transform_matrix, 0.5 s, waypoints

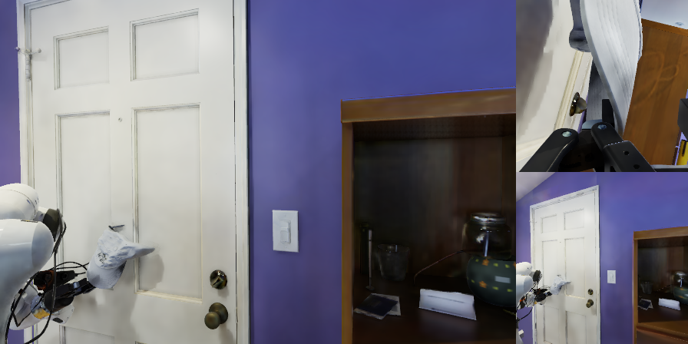R 376 302 -481, 34 -82 47, -94 -24 26, 51. Camera -161 -715 -100, 84 54 -2, 54 -84 -1
matrix: 0.103 -0.936 0.338 0.376 0.524 -0.238 -0.818 0.302 0.846 0.261 0.466 -0.481; gripper: 0.051

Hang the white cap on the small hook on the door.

matrix: 0.108 -0.936 0.336 0.353 0.526 -0.233 -0.818 0.336 0.844 0.265 0.467 -0.516; gripper: 0.050
